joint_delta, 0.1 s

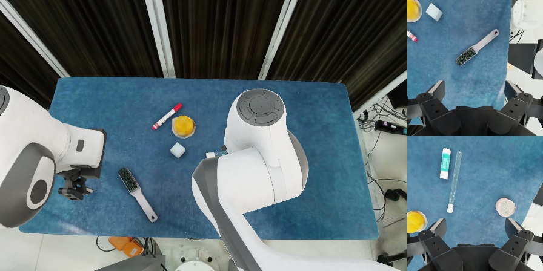R joints 12 -18 9 -147 2 130 41, 394 -104 238, 2 -3 -100, -92 -40 -1, 85. L joints 1 -40 0 -154 -1 113 44, 328 250 301, -2 -1 -100, -100 -3 2, 85. Camera 209 -22 907, 35 2 -94, 6 -100 0

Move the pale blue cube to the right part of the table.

R514580517543499528486500
